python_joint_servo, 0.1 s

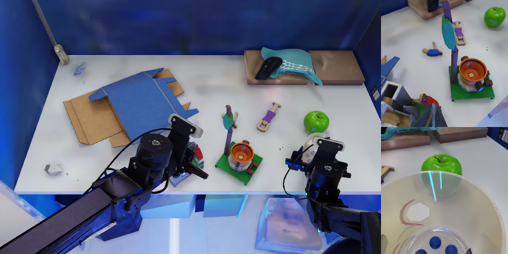R joints -6 93 29 45 13 4, 414 -390 89, 88 -34 -34, -35 -94 4, 76. L joints -44 92 72 -7 -4 0, 375 -24 223, 68 -56 -47, -64 -77 1, 0. Camera -6 3 854, 57 -3 -82, -6 -100 0
right.servo_j([-0.098, 1.625, 0.507, 0.792, 0.231, 0.064])
right.gripper.move(0.076)
left.servo_j([-0.767, 1.608, 1.249, -0.116, -0.071, -0.004])
left.gripper.move(0.000)

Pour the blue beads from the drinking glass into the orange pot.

right.servo_j([-0.073, 1.591, 0.507, 0.745, 0.150, -0.079])
right.gripper.move(0.035)
